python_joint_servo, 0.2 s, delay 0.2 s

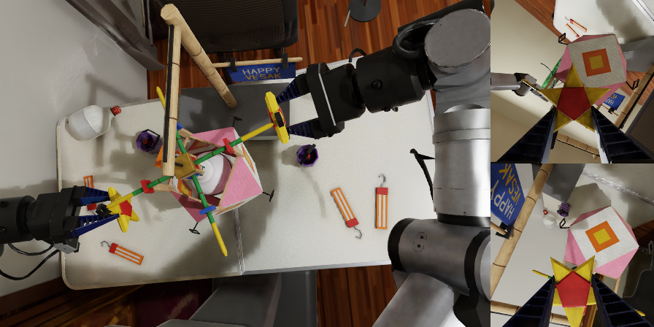R joints -63 -52 27 -48 -122 98 -22, 437 -161 358, -7 85 -52, -89 -29 -34, 49. L joints 13 69 13 -117 -44 -67 132, 264 174 359, 10 -92 -39, 74 33 -59, 48. Camera 284 -201 903, 11 19 -98, 0 -98 -19
right.servo_j([-1.091, -0.914, 0.472, -0.835, -2.135, 1.707, -0.390])
right.gripper.move(0.049)
left.servo_j([0.227, 1.196, 0.227, -2.050, -0.760, -1.175, 2.305])
left.gripper.move(0.048)

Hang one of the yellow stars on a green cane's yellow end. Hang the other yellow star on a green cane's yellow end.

right.servo_j([-1.046, -0.908, 0.465, -0.897, -2.148, 1.668, -0.368])
right.gripper.move(0.043)
left.servo_j([0.186, 1.192, 0.186, -2.056, -0.772, -1.146, 2.293])
left.gripper.move(0.042)
